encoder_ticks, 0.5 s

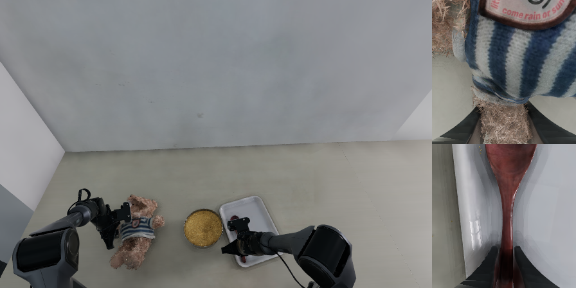R joints 47 95 -31 -36 19 71, 208 -132 20, 29 3 -96, 16 -99 1, 12. L joints 12 96 -44 -1 39 83, 266 350 46, 6 0 -100, -94 -33 -5, 30. Camera -98 -16 927, 68 -3 -73, -4 -100 1
2588,3130,1700,1637,2264,2859,12,2188,3138,1542,2040,2489,2994,30

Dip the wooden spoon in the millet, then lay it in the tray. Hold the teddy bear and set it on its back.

2630,2992,1576,1889,2484,2598,0,2188,3138,1542,2040,2489,2994,20
